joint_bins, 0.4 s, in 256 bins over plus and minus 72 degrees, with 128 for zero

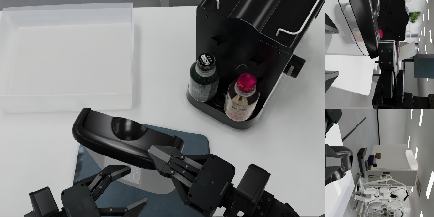R joints 20 -30 27 -129 -14 5 21, 321 25 261, 53 85 1, 85 -53 0, 0. L joints 35 32 -8 -126 13 0 -36, 289 70 181, 47 -87 -17, -88 -47 -1, 59. Camera 130 -9 843, 42 4 -90, 0 -100 -4

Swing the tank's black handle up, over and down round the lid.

131 128 131 131 132 123 127 0 128 128 128 128 128 128 128 138
